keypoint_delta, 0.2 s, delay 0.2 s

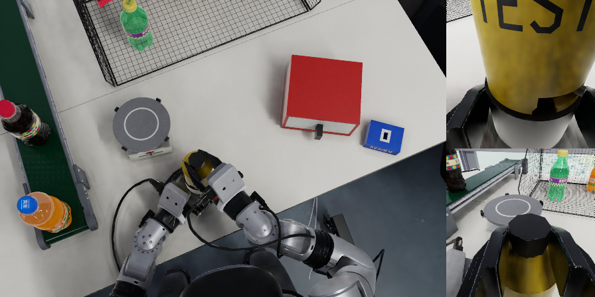R -50 796 216, -67 11 74, 74 1 67, 30. L -48 915 213, 56 19 81, 82 0 -57, 62. Camera 941, 0 96 29, 100 0 0

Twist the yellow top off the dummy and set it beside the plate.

R515499517493501483444500449 L500500500466500524533500478
